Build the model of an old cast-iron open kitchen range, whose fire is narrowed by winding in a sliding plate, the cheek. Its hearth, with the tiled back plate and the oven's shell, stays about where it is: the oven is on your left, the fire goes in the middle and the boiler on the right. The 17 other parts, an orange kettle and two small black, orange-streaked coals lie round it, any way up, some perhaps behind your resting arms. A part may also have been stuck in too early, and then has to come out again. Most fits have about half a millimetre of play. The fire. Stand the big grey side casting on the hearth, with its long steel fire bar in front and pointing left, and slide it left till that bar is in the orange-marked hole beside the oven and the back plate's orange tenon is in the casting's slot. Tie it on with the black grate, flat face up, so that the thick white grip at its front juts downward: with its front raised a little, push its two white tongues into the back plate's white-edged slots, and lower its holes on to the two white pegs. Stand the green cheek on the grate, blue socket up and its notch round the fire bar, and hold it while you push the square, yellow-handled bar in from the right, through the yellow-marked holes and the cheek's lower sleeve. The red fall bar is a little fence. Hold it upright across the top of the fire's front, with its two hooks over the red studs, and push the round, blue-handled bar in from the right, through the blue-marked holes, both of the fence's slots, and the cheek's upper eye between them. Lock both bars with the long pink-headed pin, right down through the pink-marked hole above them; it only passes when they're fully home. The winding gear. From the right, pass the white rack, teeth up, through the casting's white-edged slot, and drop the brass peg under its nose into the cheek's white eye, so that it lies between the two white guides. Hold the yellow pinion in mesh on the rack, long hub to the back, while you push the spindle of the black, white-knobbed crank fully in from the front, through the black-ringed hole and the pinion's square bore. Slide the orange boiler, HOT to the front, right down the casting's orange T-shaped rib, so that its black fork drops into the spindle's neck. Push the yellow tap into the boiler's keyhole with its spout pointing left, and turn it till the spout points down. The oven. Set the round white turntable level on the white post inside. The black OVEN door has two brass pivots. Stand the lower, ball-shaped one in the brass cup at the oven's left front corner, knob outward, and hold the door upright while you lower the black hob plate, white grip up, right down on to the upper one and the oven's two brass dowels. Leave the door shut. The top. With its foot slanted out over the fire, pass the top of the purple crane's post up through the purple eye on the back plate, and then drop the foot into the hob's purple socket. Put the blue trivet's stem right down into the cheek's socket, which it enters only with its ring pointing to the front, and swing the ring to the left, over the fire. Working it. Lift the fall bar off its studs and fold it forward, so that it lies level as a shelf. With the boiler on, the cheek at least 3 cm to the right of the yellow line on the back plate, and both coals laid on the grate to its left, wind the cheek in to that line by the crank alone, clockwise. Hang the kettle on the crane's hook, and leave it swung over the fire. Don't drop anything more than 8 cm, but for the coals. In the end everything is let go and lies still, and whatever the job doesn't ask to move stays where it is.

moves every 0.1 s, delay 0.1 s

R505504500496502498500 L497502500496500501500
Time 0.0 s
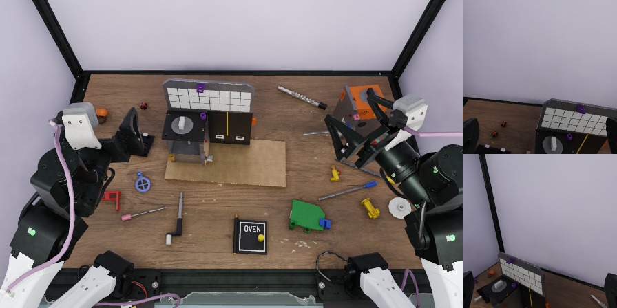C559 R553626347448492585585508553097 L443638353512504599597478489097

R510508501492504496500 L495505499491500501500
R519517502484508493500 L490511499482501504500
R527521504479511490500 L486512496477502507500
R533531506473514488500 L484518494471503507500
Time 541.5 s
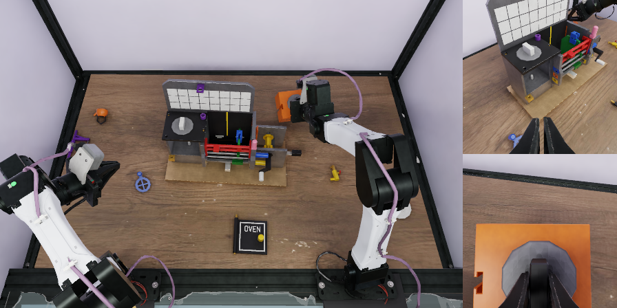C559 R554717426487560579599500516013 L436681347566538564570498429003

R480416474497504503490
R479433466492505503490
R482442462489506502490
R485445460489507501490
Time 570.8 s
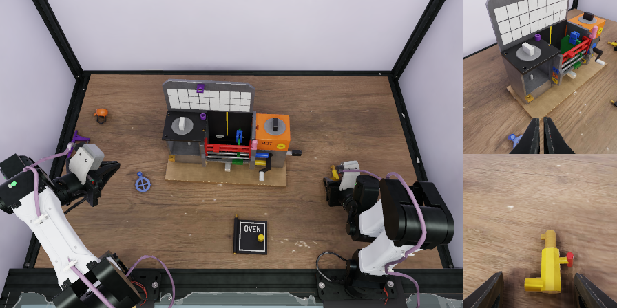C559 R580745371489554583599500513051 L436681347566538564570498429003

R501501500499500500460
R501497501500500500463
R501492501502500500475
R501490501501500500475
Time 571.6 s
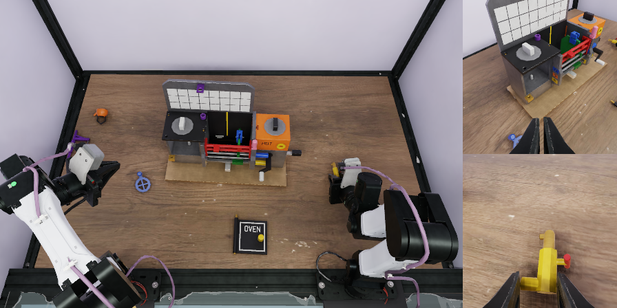C559 R580740372489553584599500513026 L436681347566538564570498429003

R500470496
R493474491495501500490
R485477487494502501490
R473486482493503501490
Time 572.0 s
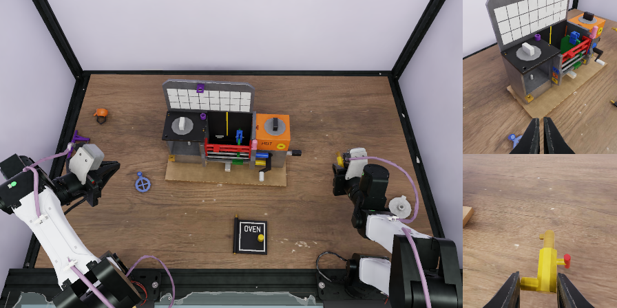C559 R579727373489549587599498513026 L436681347566538564570498429003

R467493479494506502490
R478501483494507501490
R481500485496510501490
R483494487498513500490
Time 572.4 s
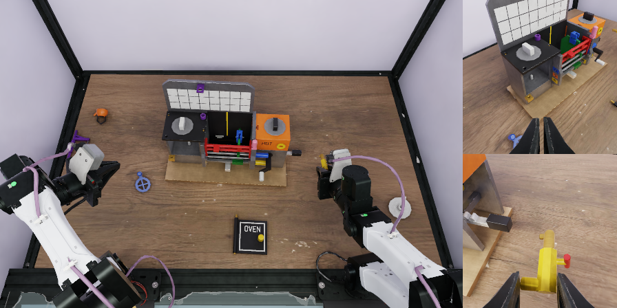C559 R566723367486552585599500516026 L436681347566538564570498429003

R486490492500511500490
R483486492502511501490
R485487492502514501490
R487490492502512500490
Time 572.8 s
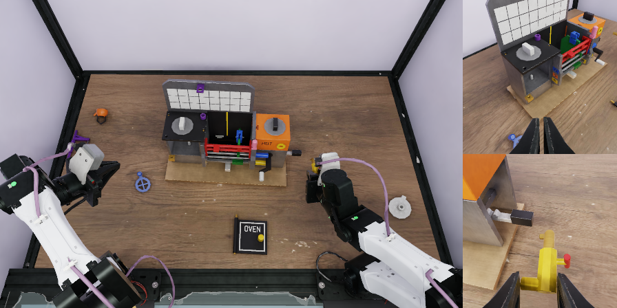C559 R558721364490553584599500512026 L436681347566538564570498429003

R481488492502512500490
R483487492502514500490
R482487491502513499490
R478486489503512500490
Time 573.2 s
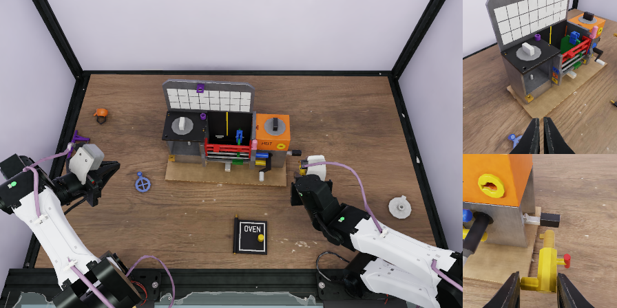C559 R547718360492552585600500509026 L436681347566538564570498429003

R484487490503514499490
R484486491504513499490
R493489494503512499490
R498492500503511499490
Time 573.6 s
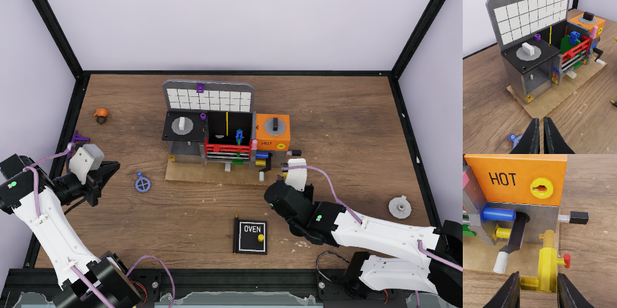C559 R536715356496552585600501504026 L436681347566538564570498429003

R500493504503510498490
R497492506503508498490
R498493504503506498490
R503494506503505498490
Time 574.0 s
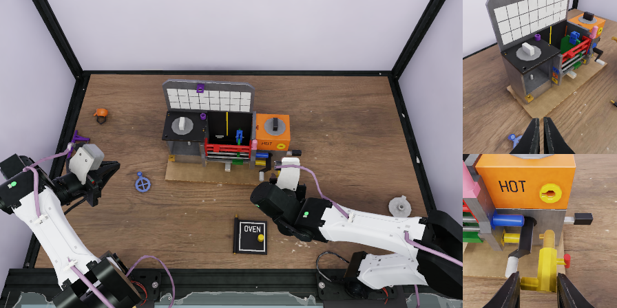C559 R533713357501552586600501498026 L436681347566538564570498429003

R506496508503504498490
R507496510502504498490
R506495512503503498490
R505494514503503499490
